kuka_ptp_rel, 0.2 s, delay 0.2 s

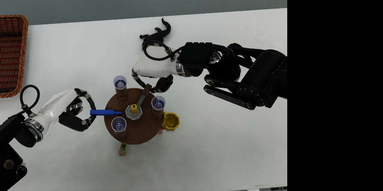R joints 87 -19 -17 70 -80 7 9, 425 -27 174, -46 35 -82, 59 81 1, 12, tips -66 120 166, -74 159 184, -68 118 134, -87 121 123, -107 124 112. L joints -29 41 -32 -102 72 6 18, 377 109 164, -6 -88 -48, 100 -4 -5, 10, tips 29 119 189, 31 167 198, 38 127 148, 59 132 142, 80 136 135. Camera 102 10 931, 37 -3 -93, -9 -100 0

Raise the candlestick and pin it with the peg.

R: PTP_REL {A1 1.31, A2 -0.77, A3 0.35, A4 0.89, A5 0.66, A6 1.07, A7 -0.02}
R: GRIP(0.0)
L: GRIP(0.0)
